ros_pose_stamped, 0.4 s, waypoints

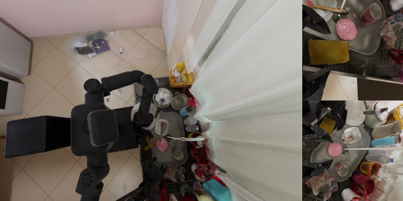R 322 -277 319, 44 36 -82, 64 -77 0, 50. L 241 -146 128, 17 -52 -84, -95 -30 0, 100. Camera 297 -35 1223, 3 21 -98, 99 -12 0
right_pose: {position: {x: 0.3221, y: -0.2768, z: 0.3189}, orientation: {x: -0.897, y: -0.325, z: -0.281, w: 0.100}}
right_gripper: {position: 0.0497}
left_pose: {position: {x: 0.2414, y: -0.1462, z: 0.1282}, orientation: {x: 0.773, y: -0.566, z: 0.231, w: 0.167}}
left_gripper: {position: 0.1000}

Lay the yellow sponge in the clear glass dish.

right_pose: {position: {x: 0.3223, y: -0.2768, z: 0.3187}, orientation: {x: -0.897, y: -0.328, z: -0.279, w: 0.103}}
right_gripper: {position: 0.0498}
left_pose: {position: {x: 0.2409, y: -0.1502, z: 0.1202}, orientation: {x: 0.773, y: -0.566, z: 0.230, w: 0.169}}
left_gripper: {position: 0.1003}
